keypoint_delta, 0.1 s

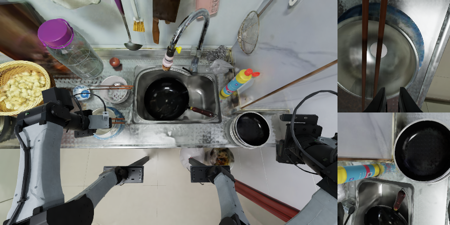R 373 392 40, 33 83 45, 6 46 -89, 98. L -323 552 83, -2 100 6, 16 6 -98, 14. Camera 704, 1 97 25, 100 -1 0

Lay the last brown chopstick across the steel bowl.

R500500500500498504500502496 L510436476519508489462488556
